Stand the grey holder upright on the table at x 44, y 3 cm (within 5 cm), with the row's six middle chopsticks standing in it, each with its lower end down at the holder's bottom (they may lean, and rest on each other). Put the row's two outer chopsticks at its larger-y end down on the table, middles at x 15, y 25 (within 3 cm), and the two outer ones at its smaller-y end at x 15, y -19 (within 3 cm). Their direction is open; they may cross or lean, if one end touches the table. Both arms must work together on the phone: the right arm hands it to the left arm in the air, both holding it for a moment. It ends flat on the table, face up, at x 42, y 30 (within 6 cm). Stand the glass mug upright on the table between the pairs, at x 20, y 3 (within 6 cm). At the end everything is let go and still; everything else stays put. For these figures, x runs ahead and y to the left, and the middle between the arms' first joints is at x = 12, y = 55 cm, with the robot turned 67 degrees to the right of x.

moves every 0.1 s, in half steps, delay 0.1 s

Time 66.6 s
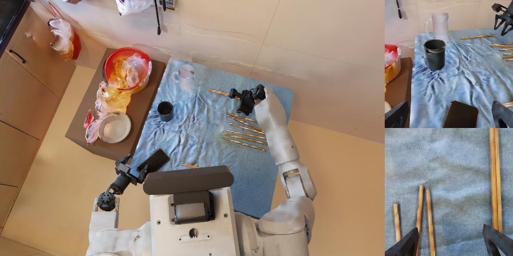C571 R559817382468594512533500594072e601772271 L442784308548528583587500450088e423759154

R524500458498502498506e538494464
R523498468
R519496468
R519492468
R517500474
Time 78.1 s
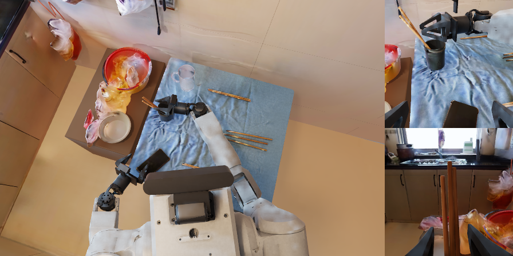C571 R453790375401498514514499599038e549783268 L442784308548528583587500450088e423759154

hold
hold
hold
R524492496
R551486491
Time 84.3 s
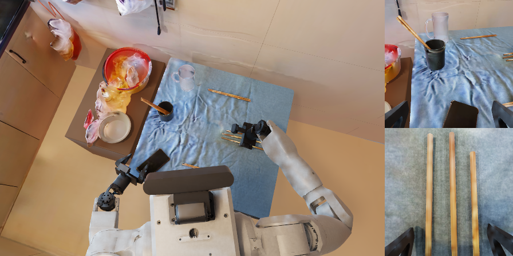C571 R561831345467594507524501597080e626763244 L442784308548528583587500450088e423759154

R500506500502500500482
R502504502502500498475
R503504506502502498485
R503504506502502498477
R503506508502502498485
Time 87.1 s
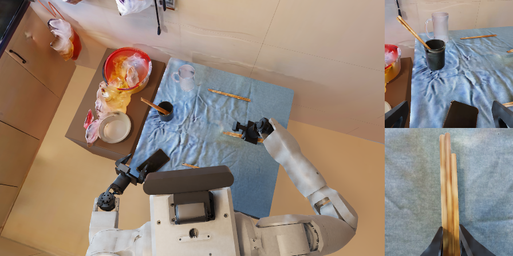C571 R561822344466594508524501597017e628761244 L442784308548528583587500450088e423759154

R413438527507498533490
R400428536508498537490
R398426536510498537490
R398426536510498537490
R398428534508498537490
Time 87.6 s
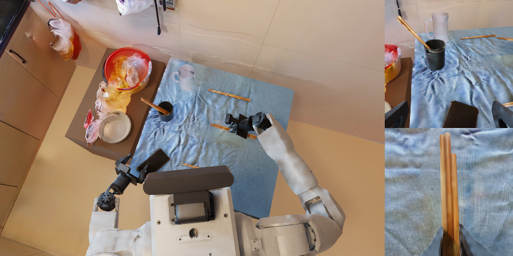C571 R541808350442581511523503597017e619768247 L442784308548528583587500450088e423759154

R398426536508498537490
R400424538510498539490
R400424538510498539490
R400426536508498537490
R402428538508498537490
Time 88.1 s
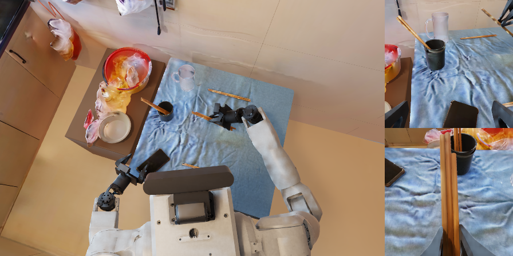C571 R516790357419557513519504598017e602777252 L442784308548528583587500450088e423759154

R404424538508500537490
R402424538508500537490
R400424536508498537490
R400426536508498537490
R412442533507500531490
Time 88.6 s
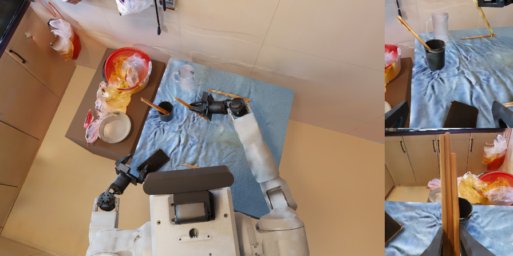C571 R493772366405529515517503599017e582783258 L442784308548528583587500450088e423759154

R421458528506500523490
R444476518503500514490
R446480521503500512490
R437482522503500512490
R427486527503500512490
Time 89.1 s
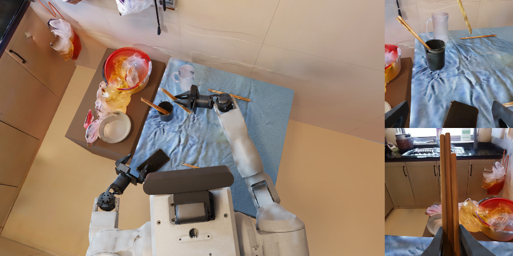C571 R478765372402513516516502599017e567784264 L442784308548528583587500450088e423759154

R419484522503500512490
R423486524503500512490
R427486527503500512490
R427494527501500510490
R425496524501500510490
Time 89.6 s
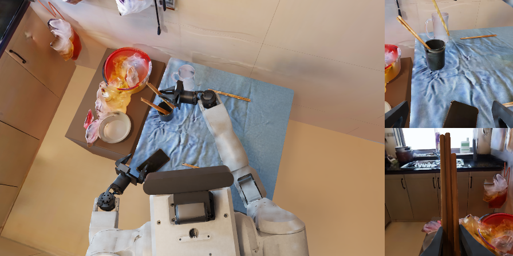C571 R460764377401504516516503599017e554783269 L442784308548528583587500450088e423759154

R450520517501500508490
R477542512e495496510
R497562506e516500504
R513572507
R517568508
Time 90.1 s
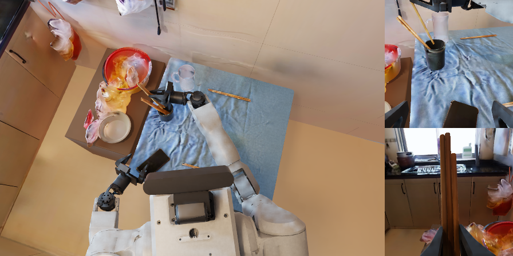C571 R450771379401499514514502599017e548781272 L442784308548528583587500450088e423759154

R512556503
R508548501
R504532498
R504526498
R504524498
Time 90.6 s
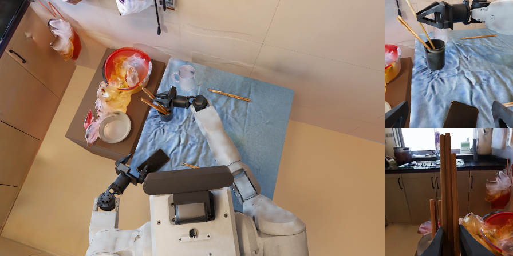C571 R452783380401499515515503599017e549781272 L442784308548528583587500450088e423759154

R504522500e512500503
R502522500e514500503
R504522500
R504518502
R502514500
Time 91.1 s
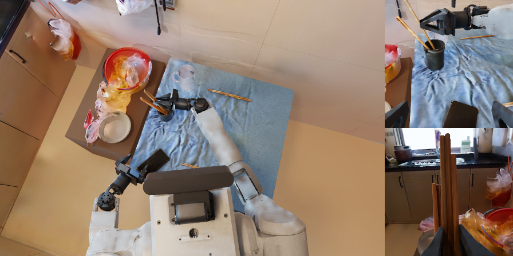C571 R454788380401499515515503599017e551781272 L442784308548528583587500450088e423759154

R500516500
R498510500
R498506500
hold
hold
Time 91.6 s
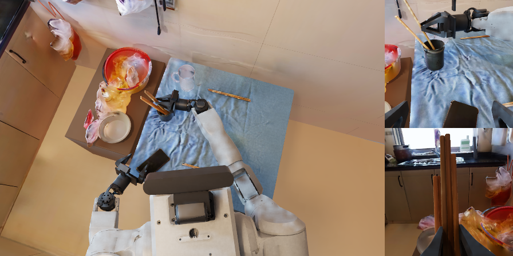C571 R454790380401499515515503599017e551781272 L442784308548528583587500450088e423759154

R498500500502500500524
R498500500502500500524
R498500500500500500520
hold
hold
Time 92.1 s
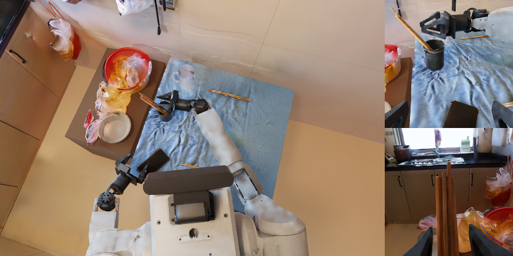C571 R454790380401499515515503599039e551781272 L442784308548528583587500450088e423759154

hold
hold
R526494497
R553486491
R571484489
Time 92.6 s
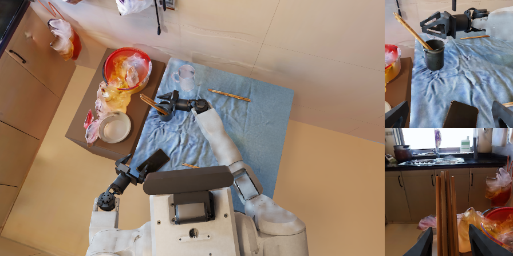C571 R455789380401499515515502599039e552782271 L442784308548528583587500450088e423759154

R579488492
R577498494498506498500
R573498497498510498500
R567514509497522494510
R562526522497532492510
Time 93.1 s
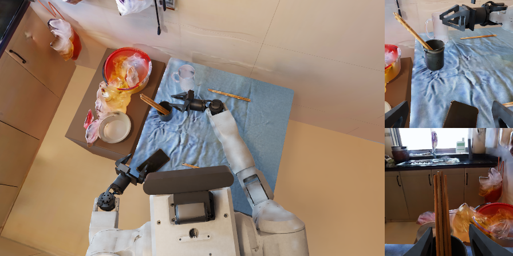C571 R473786380402500521521503598041e562784265 L442784308548528583587500450088e423759154

R552536525495534491514
R544542527493534491510
R541540528493536491513
R541534530495536491509
R533534528495536491513
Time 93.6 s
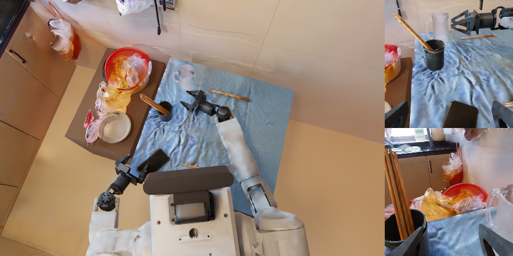C571 R488796389415510551552503585062e564786256 L442784308548528583587500450088e423759154

R533534528495536493509
R535534530495536493513
R537536530495536493509
R527532531495532493514
R519526530496526496510
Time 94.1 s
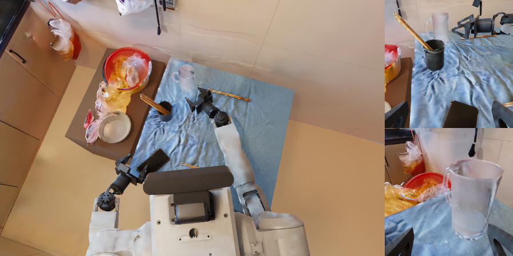C571 R498803398437517576577501564082e558787251 L442784308548528583587500450088e423759154

R511522525496520496506
R506512517498512498500
R498504516
R494500521
R494498523500502500500
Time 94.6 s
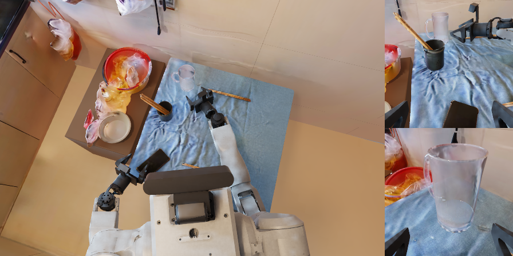C571 R500810402447521582584500554089e553787251 L442784308548528583587500450088e423759154

R494494521e504496521
R492496517e508496519
R492498515500502500500
R500500516
R499500514
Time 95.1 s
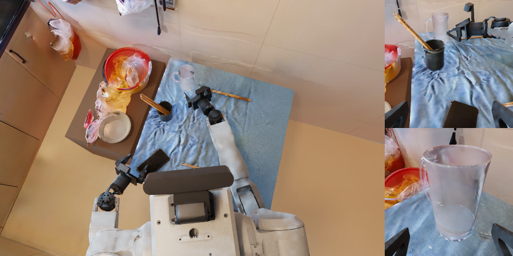C571 R498810406448522583585500553089e552786255 L442784308548528583587500450088e423759154

R499498508
R500494504
R502494502
R502496502
R502496502
R500496502
hold
R492500521
R484500543
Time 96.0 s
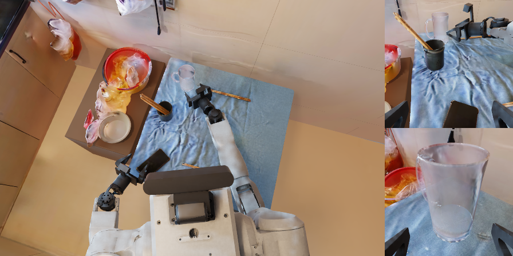C571 R498810407449522583585500552089e552786258 L442784308548528583587500450088e423759154

R476500556
R472492557
R469496551
R467502545e490480555
R468506541e492478554
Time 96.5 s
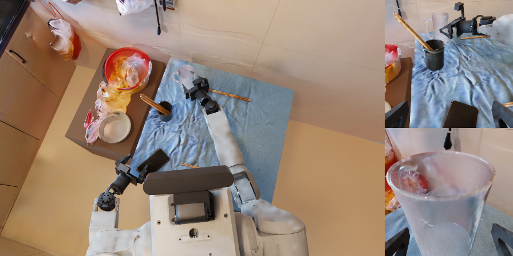C571 R493811420450522584586500552089e548782270 L442784308548528583587500450088e423759154

R474504542
R487500527
R490498515
R489502511
R491502507500500500460
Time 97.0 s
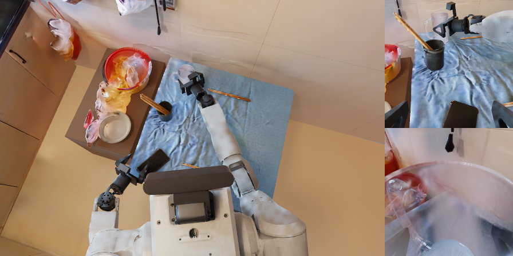C571 R489811427449521583585500552090e546778279 L442784308548528583587500450088e423759154

R496506500498500500460e508498505
R498500502500500500460e510500503
R498498500500500500460
R500498500500500500460
R500484500
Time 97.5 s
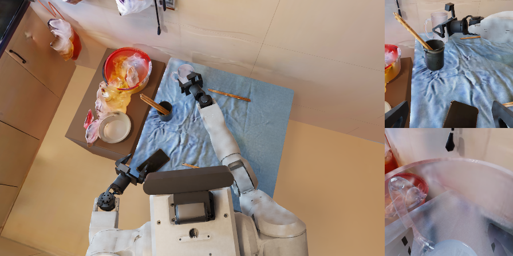C571 R487812427450522584586500552081e546778279 L442784308548528583587500450088e423759154

R498470500
R500458500
R500448502
R497452506506498503490
R495458508508498503490e511498507
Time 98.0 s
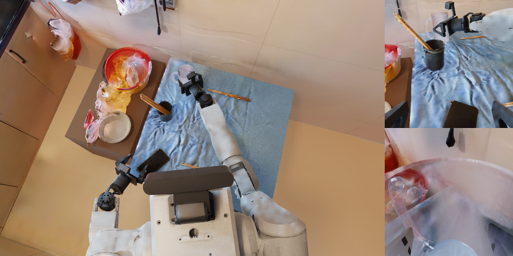C571 R488811425450526582586501552081e547779278 L442784308548528583587500450088e423759154

R495466510508500503490
R499466510508500503490
R499464512508500503490
R499464512508500503490
R497470510506500503490
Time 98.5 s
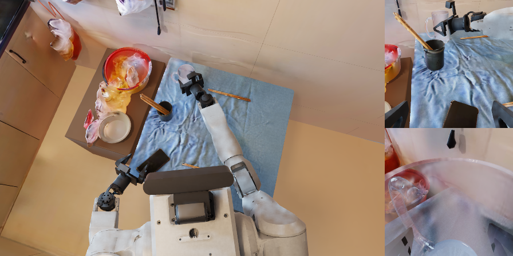C571 R488809425449526582585500553081e548779278 L442784308548528583587500450088e423759154

R497480508
R500492504
hold
hold
hold
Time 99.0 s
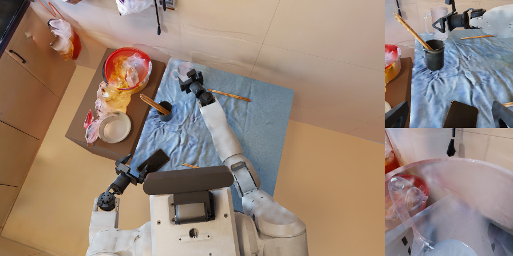C571 R488806427449524583585500553081e549779278 L442784308548528583587500450088e423759154

R511502475
R523502450
R529508431
R538522427
R540522428
R535512429
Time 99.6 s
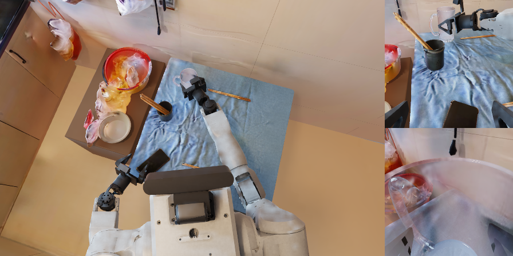C571 R492805414449523583585500553081e554783266 L442784308548528583587500450088e423759154

R533506431
R531506431
R531510431
R533512429
R535512431
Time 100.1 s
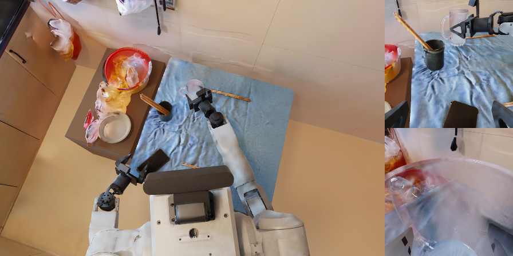C571 R500804399448522583585500553081e562787250 L442784308548528583587500450088e423759154

R535510429
R533510429
R531510429
R531512429
R533510429
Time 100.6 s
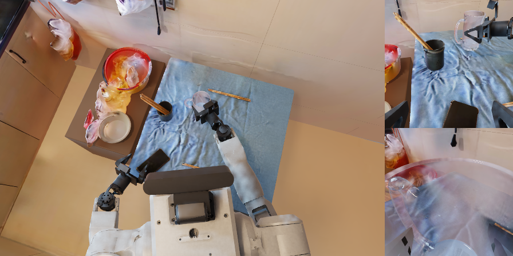C571 R507804383449522583585500553081e570788235 L442784308548528583587500450088e423759154

R533510429
R533510431
R521508454
R516514461
R516516463
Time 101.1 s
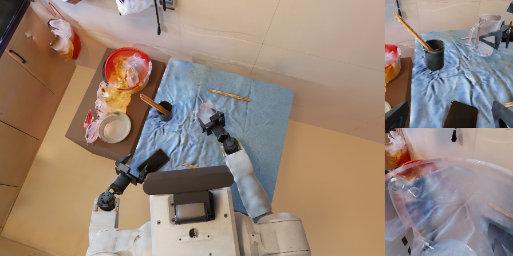C571 R514805369449523583585500553081e576786221 L442784308548528583587500450088e423759154

R518516462
R513518469
R510522481
R505520488
R505520490
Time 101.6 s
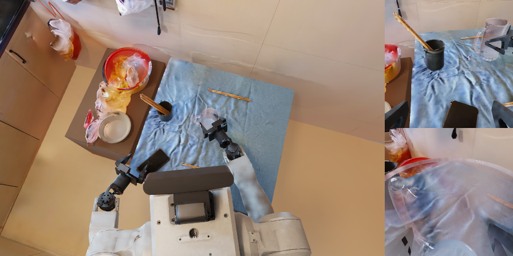C571 R517807363449523583585500552081e579785215 L442784308548528583587500450088e423759154

R507526489
R505526488
R505526488
R505524490
R505520490
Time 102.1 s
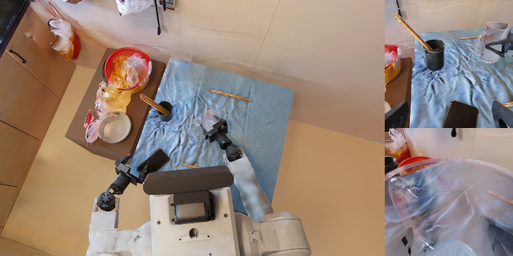C571 R517811362449522583585501552081e579785214 L442784308548528583587500450088e423759154

R503516492500502498514
R503510494500502500510
R501510494498500500509
R503522490492500497500
R505528490492500495500
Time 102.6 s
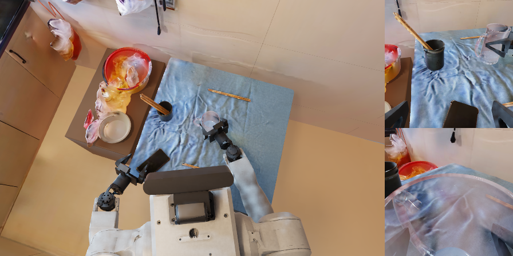C571 R518809363449519584586500552089e579785214 L442784308548528583587500450088e423759154

R503522492
R501514494
R500510496
R500504498
R500502498
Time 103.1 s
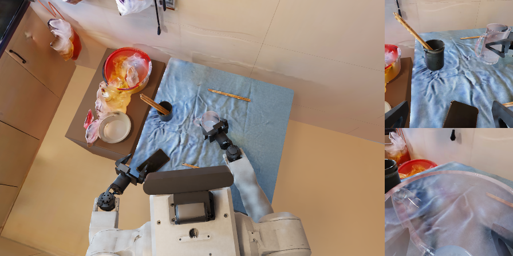C571 R518810362449520584586500552089e579785214 L442784308548528583587500450088e423759154

hold
hold
R510500481
R522498462
R532498447
R534498447
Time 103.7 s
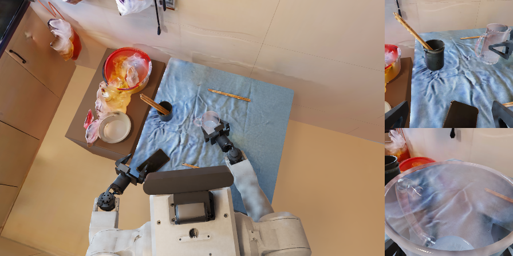C571 R520811358450522584586500551089e580784210 L442784308548528583587500450088e423759154

R519498468
R515496471
R515494471
R519490474
R516498480
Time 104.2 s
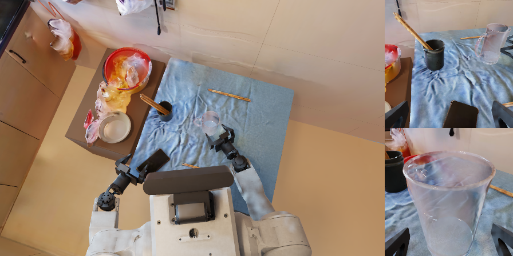C571 R525810350450522584586500551089e584780202 L442784308548528583587500450088e423759154

R510500481
R508494485
R509492487
R509496487
R510496485
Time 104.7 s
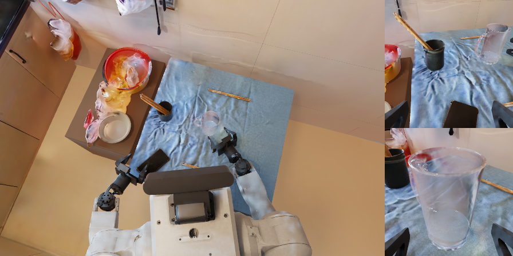C571 R528810346450522584586500551089e587778198 L442784308548528583587500450088e423759154

R510496485
R507496489
R505496494
R502496500
R502496502
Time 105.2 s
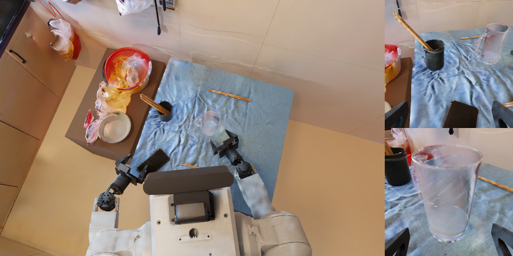C571 R529810343450523584586500551089e588777195 L442784308548528583587500450088e423759154

R502496502
R502496502
hold
hold
hold
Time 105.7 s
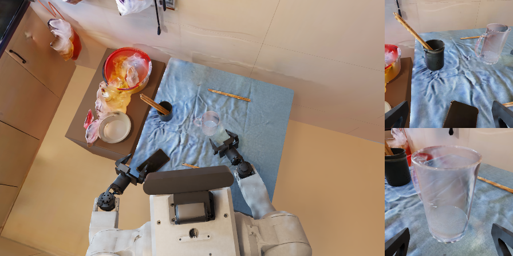C571 R529809343450522584586500551089e588777195 L442784308548528583587500450088e423759154

hold
hold
hold
hold
hold
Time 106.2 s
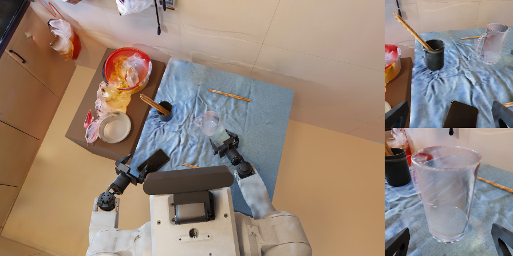C571 R529809343450522584586500551089e588777195 L442784308548528583587500450088e423759154

done
